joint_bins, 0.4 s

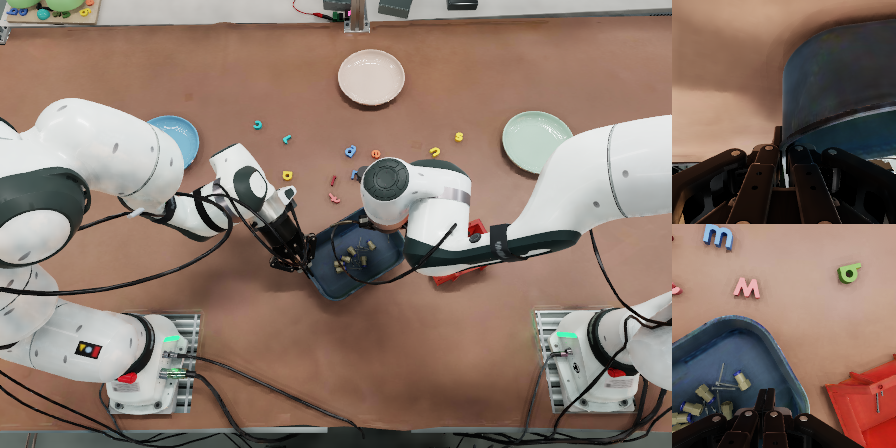R joints 32 15 33 -126 -23 132 82, 255 -52 125, 12 -12 -99, -2 -99 12, 4. L joints -14 17 -30 -145 -60 132 -17, 163 139 59, -60 -46 -66, 50 -86 14, 5. Camera -50 57 1034, 33 1 -94, -1 -100 -2

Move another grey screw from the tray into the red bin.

120 97 129 95 157 132 86 1 128 128 128 128 128 128 128 0
